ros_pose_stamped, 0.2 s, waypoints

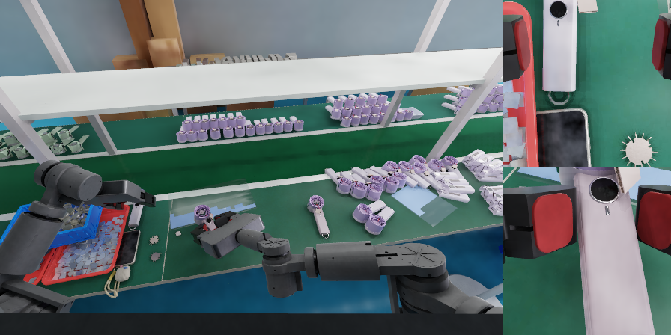R 613 182 90, 54 52 -66, 62 -78 -10, 14. L 700 491 118, 49 8 -87, 9 -100 -4, 106. Base. Camera 132 1 847, 74 1 -68, 0 -100 0
right_pose: {position: {x: 0.6128, y: 0.1820, z: 0.0896}, orientation: {x: -0.868, y: -0.279, z: -0.370, w: 0.178}}
right_gripper: {position: 0.0140}
left_pose: {position: {x: 0.7005, y: 0.4915, z: 0.1180}, orientation: {x: -0.966, y: -0.037, z: -0.254, w: 0.030}}
left_gripper: {position: 0.1060}
base: {forward: 0.0000, left: 0.0000, turn_left: 0.000}

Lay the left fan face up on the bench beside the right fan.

right_pose: {position: {x: 0.6195, y: 0.1526, z: 0.1166}, orientation: {x: -0.867, y: -0.281, z: -0.370, w: 0.179}}
right_gripper: {position: 0.0051}
